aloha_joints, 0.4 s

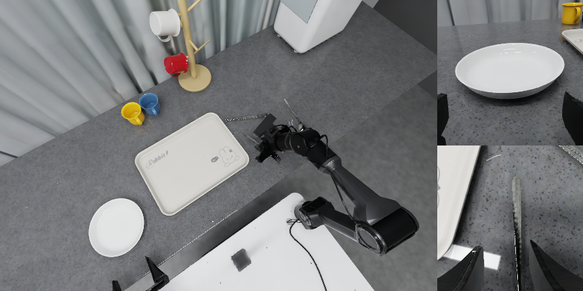R joints -4 70 -49 14 46 -25, 293 -290 53, 46 12 -88, 25 -97 0, 36. L joints -2 -3 4 -5 9 9, 182 290 56, 99 0 -16, -2 -99 -12, 100. Camera 155 -4 760, 29 -20 -93, -56 -83 0
[-0.030, -0.045, 0.068, -0.084, 0.155, 0.156, 1.00, -0.065, 1.227, -0.852, 0.240, 0.808, -0.441, 0.36]

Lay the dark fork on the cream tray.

[-0.030, -0.045, 0.068, -0.084, 0.155, 0.156, 1.00, -0.129, 1.220, -0.744, 0.301, 0.728, -0.553, 0.36]
